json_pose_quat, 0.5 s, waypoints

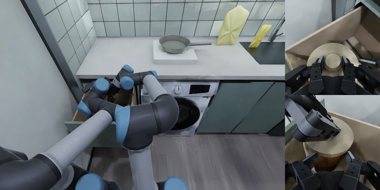R 515 242 744, -34 63 -70, 88 47 -1, 60. L 477 298 774, 30 46 -83, 83 -56 -1, 37. Camera -126 -66 1496, 68 4 -73, 4 -100 -2
{"right": {"position": [0.515, 0.242, 0.744], "rotation": [0.334, -0.476, -0.789, -0.197], "gripper": 0.060}, "left": {"position": [0.477, 0.298, 0.774], "rotation": [0.140, -0.847, -0.446, -0.254], "gripper": 0.037}}

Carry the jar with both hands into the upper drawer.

{"right": {"position": [0.515, 0.244, 0.706], "rotation": [0.326, -0.468, -0.800, -0.188]}, "left": {"position": [0.479, 0.300, 0.740], "rotation": [0.135, -0.842, -0.462, -0.243], "gripper": 0.000}}
